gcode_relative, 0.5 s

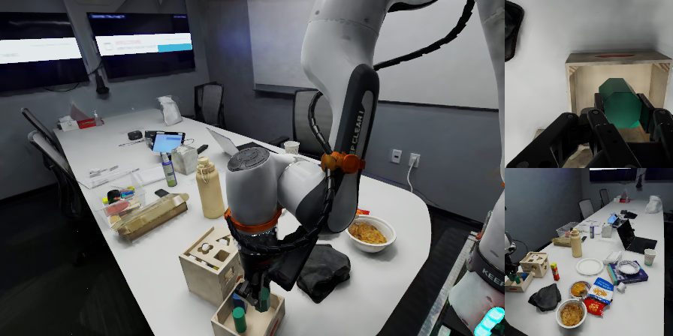R 343 278 120, 2 0 -100, -28 96 -1, 37. Camera 42 499 615, 71 -56 -43, -65 -76 -10

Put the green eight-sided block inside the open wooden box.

G91 G1 X-2.6 Y-2.7 Z-34.7 A-0.1 B0.1 C0.0 S0.3
